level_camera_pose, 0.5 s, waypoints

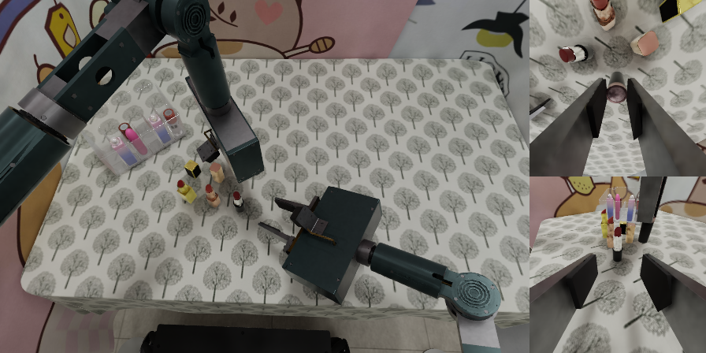R 7 464 168, -77 42 48, 53 -1 85, 45. L -58 442 265, 6 100 4, -47 0 89, 20. Camera 527, -2 88 47, 100 2 0
R502616292423542548553499585045 L485611316506600504453500589020

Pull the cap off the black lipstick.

L484619315505600503453500588036
